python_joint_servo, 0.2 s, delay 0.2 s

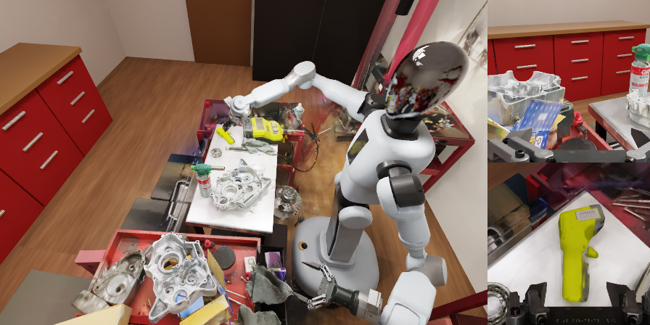R joints -151 -58 102 66 158 -10 78, 674 -348 146, 27 -42 -87, -70 -70 12, 62. L joints 102 -72 -106 -117 -25 31 79, 299 462 257, 89 -36 -27, -37 -93 -1, 102. Camera 435 730 1100, 9 -65 -75, -99 -14 0
right.servo_j([-2.643, -1.017, 1.779, 1.157, 2.753, -0.173, 1.369])
right.gripper.move(0.062)
left.servo_j([1.786, -1.252, -1.857, -2.038, -0.436, 0.545, 1.371])
left.gripper.move(0.102)

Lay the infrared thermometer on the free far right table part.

finish()
